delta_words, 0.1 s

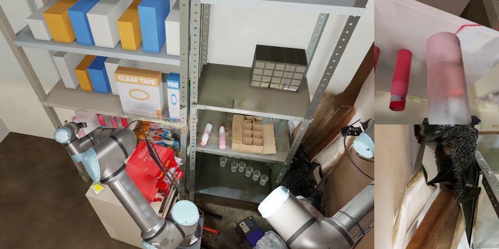R 724 879 738, 10 87 48, -98 0 21, 88. L -649 1158 1059, -17 61 78, -97 3 -23, 36. Camera 1297, 0 74 68, 100 0 0

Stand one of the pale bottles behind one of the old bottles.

L left 28 down 73 away 72 tipnear 2 ccw 6 tipright 1 close 18
